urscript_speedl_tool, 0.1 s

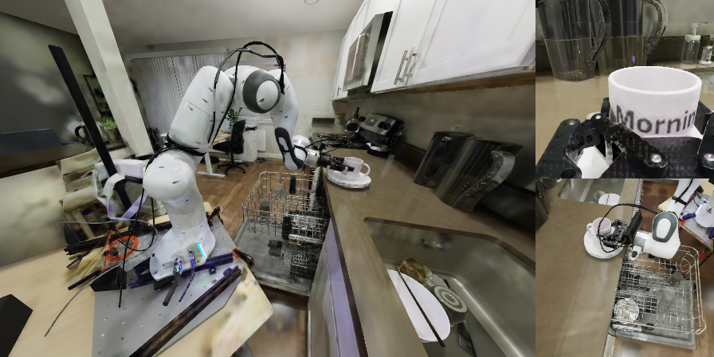R 426 272 687, 90 5 -44, -44 0 -90, 82. Camera 362, 1 45 89, 100 -1 0

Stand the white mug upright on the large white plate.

speedl(in_tool([0.000, 0.000, 0.000, 0.00, 0.00, 0.00]), a=5)
rq_move(132)
